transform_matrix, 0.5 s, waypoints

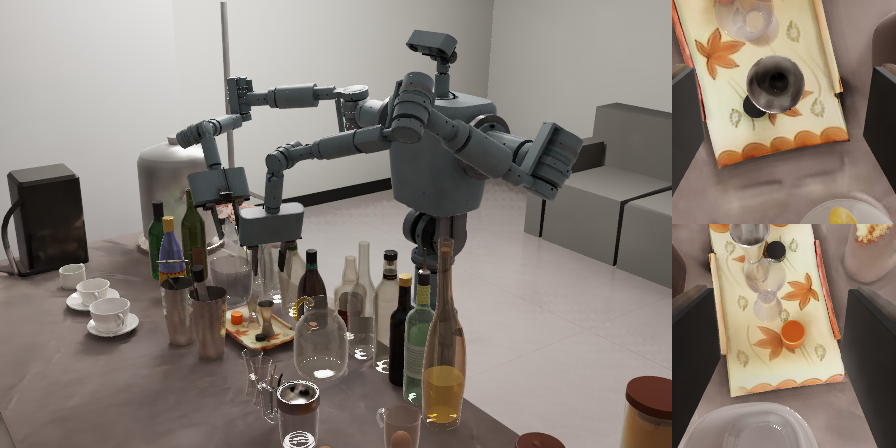R 522 -228 251, 9 61 -79, 99 -15 0, 47. L 502 -62 205, -5 -27 -96, -98 21 -1, 61. Camera 1333 1480 958, -52 -78 -34, -83 56 0
right matrix: 0.114 0.989 0.093 0.522 0.779 -0.147 0.610 -0.228 0.617 0.002 -0.787 0.251; gripper: 0.047
left matrix: -0.206 -0.977 -0.048 0.502 -0.940 0.211 -0.269 -0.062 0.273 -0.011 -0.962 0.205; gripper: 0.061

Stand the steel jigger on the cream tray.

right matrix: 0.111 0.990 0.090 0.522 0.779 -0.143 0.611 -0.226 0.618 0.002 -0.787 0.251; gripper: 0.046
left matrix: -0.198 -0.979 -0.049 0.502 -0.942 0.204 -0.268 -0.060 0.273 -0.006 -0.962 0.209; gripper: 0.062
